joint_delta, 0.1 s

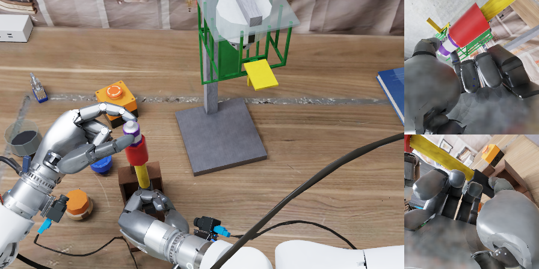R joints -4 -41 -102 -123 -135 7 29, 429 137 129, 97 16 -18, 15 -99 -7, 17, tips -44 -147 236, -46 -177 238, -11 -127 172, 11 -127 167, 23 -134 139. L joints 76 24 -5 -109 -24 -25 -27, 430 145 322, 3 -100 1, 100 3 0, 21, tips -70 149 219, -70 181 220, -32 148 127, -13 150 125, 2 166 111. Camera -5 -6 892, 60 6 -80, 7 -100 -2

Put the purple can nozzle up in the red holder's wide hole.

R500500500500500500500483t500500500i500501500m500500500r500500500 L497497505515502488495481i500500500m500500500r500500500
